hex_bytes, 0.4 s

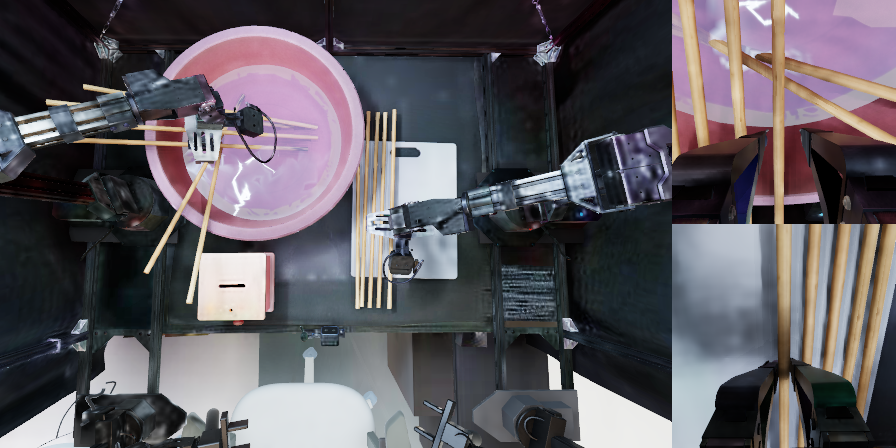R 155 830 73, -1 100 -1, -100 -1 4, 8. L -288 719 251, -35 94 -4, 10 -1 -99, 22. Camera 862, 2 100 9, 100 -2 0

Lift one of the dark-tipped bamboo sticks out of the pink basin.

80280A7FC800800800FFF8018027FC800800800A59
